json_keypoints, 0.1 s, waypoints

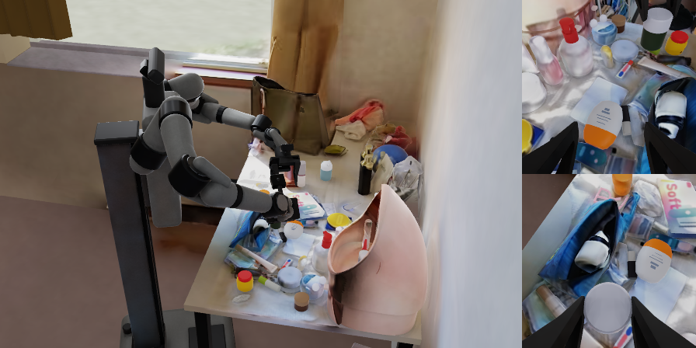R 331 -151 179, -7 70 -71, 100 9 -1, 37. L 396 19 171, 1 -88 -47, -100 -1 0, 54. Camera 97 -1530 1287, 11 82 -56, 99 -13 0
{"right": {"points": [339.3, -235.3, 264.4, 302.4, -153.5, 179.8, 358.7, -148.4, 179.1]}, "left": {"points": [395.0, 125.2, 227.1, 358.6, 19.1, 170.7, 432.7, 19.6, 170.6]}}

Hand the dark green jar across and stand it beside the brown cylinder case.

{"right": {"points": [360.8, -201.1, 270.9, 328.0, -119.5, 186.0, 374.2, -114.1, 186.1]}, "left": {"points": [395.2, 124.1, 228.7, 358.3, 18.9, 170.8, 433.1, 19.2, 170.8]}}
